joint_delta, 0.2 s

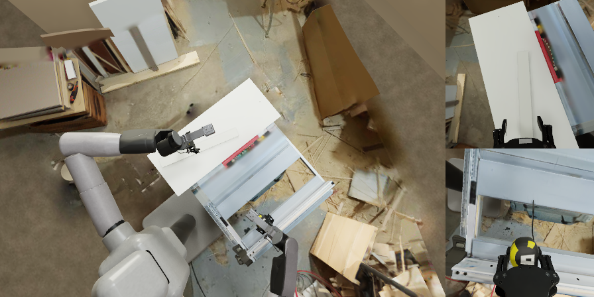R joints 97 50 -112 -90 25 24 66, 433 -201 57, -3 17 -99, 99 16 0, 56. L joints -126 71 128 -113 -138 59 44, 417 310 146, 28 -1 -96, -27 -96 -7, 70. Camera 410 89 1201, 9 10 -99, 78 -63 0

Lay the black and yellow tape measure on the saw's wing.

R489521489512490471494459 L500500500500500500500501
